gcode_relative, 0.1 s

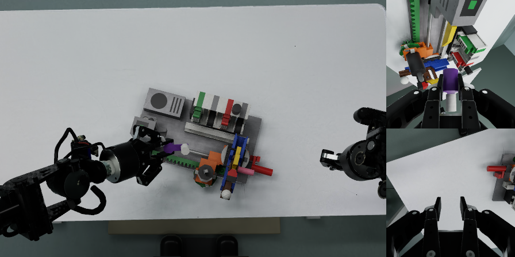R 311 -302 213, 4 -1 -100, 27 96 0, 35. L 364 83 196, 34 -68 -65, 90 2 44, 24. Camera 186 27 1243, 21 0 -98, -1 -100 0

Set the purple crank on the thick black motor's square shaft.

T1 G91 G1 X0.0 Y0.0 Z0.0 A0.0 B0.0 C0.0 S35.6
T2 G91 G1 X-8.3 Y-13.0 Z-1.6 A-0.9 B4.8 C1.7 S0.0
